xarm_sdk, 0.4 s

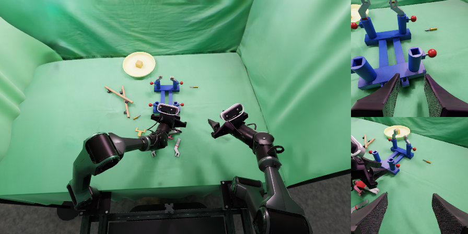R 265 -230 175, 72 43 -54, 52 -86 1, 69. L 357 -44 54, 82 -24 -51, -28 -96 0, 39. Camera -89 -36 883, 45 -2 -89, -3 -100 1
right.set_servo_cartesian([265.0, -229.8, 174.7, 179.2, -57.1, 31.8])
right.set_gripper_position(589)
left.set_servo_cartesian([357.3, -44.1, 53.5, 180.0, -59.3, -16.5])
left.set_gripper_position(333)

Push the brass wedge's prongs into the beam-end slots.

right.set_servo_cartesian([265.0, -229.5, 174.8, 179.2, -57.0, 31.7])
right.set_gripper_position(594)
left.set_servo_cartesian([274.0, 40.5, 61.6, 177.9, -53.4, -11.8])
